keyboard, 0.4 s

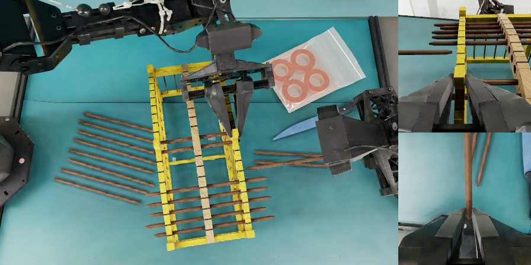R 268 518 126, 0 100 3, -14 -3 99, 5. L 56 504 159, 15 31 -94, -99 2 -15, 9. Camera 694, -1 96 29, 100 1 0

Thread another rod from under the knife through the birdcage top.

R> d1 x5 L> w1 x9
